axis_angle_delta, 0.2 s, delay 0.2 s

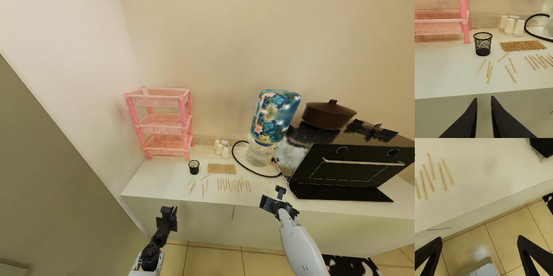R 481 -312 189, 55 -25 -79, -45 -89 -3, 89. L 463 227 176, 95 -16 -28, -16 -99 0, 17. Base. Camera 154 59 853, 83 -1 -56, 0 -100 2

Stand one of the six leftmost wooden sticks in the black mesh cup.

right position: 0.0 0.0 0.0; rotation: -0.27 -0.04 -0.96 0.1
left position: 0.0 0.0 0.0; gripper: 1.7
base: 1.5 -1.3 0.0
